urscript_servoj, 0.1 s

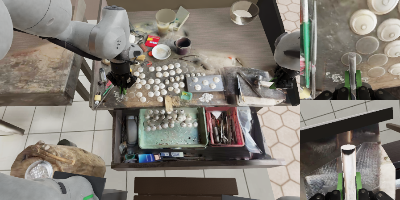R joints -22 18 10 -133 -5 150 86, 507 -419 48, -1 0 -100, -100 8 1, 19. L joints -3 24 -8 -128 2 131 -6, 438 206 16, -33 4 -94, -11 -99 0, 10. Camera 70 -3 706, 43 11 -90, 12 -99 -6
servoj([-0.3926, 0.3175, 0.1687, -2.3207, -0.0934, 2.6202, 1.5062]) # right
rq_move(198) # right
servoj([-0.0564, 0.4116, -0.1402, -2.2374, 0.0311, 2.2916, -0.1022]) # left
rq_move(227) # left

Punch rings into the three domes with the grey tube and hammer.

servoj([-0.4318, 0.1429, 0.2060, -2.3563, 0.0521, 2.5295, 1.3542]) # right
rq_move(255) # right
servoj([-0.0042, 0.1940, -0.1780, -2.3357, -0.0709, 2.2626, 0.1038]) # left
rq_move(255) # left
